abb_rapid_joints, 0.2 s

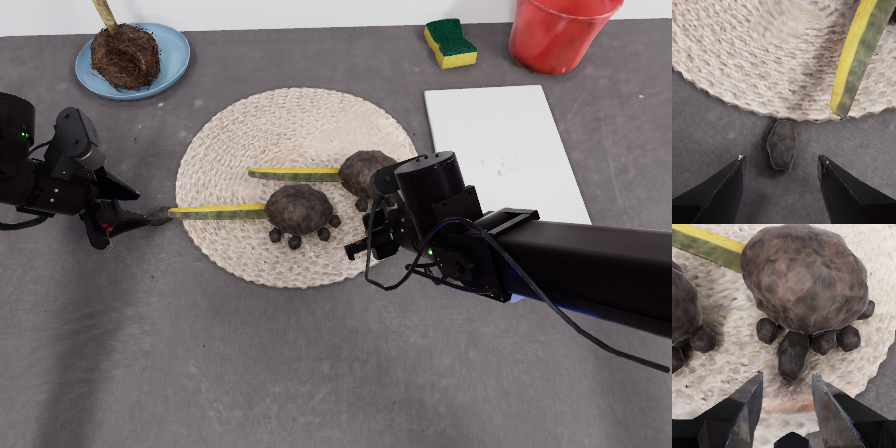R joints 28 111 63 2 5 3, 439 -86 37, 64 26 -73, 37 -93 0, 31. L joints 6 122 88 -41 35 63, 460 259 45, 28 -54 -79, -88 -48 2, 47. Camera 75 -4 602, 53 -1 -84, -3 -100 0
T_ROB_R: MoveAbsJ [28.3,111.1,63.3,2.5,5.3,3.4], vmax, fine, tool0;
T_ROB_R: g_MoveTo 30.9;
T_ROB_L: MoveAbsJ [6.4,121.6,88.2,-40.7,35.1,62.8], vmax, fine, tool0;
T_ROB_L: g_MoveTo 46.7;

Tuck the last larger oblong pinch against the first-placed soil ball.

T_ROB_R: MoveAbsJ [28.4,111.0,63.2,2.9,6.1,3.8], vmax, fine, tool0;
T_ROB_R: g_MoveTo 31.7;
T_ROB_L: g_MoveTo 46.3;
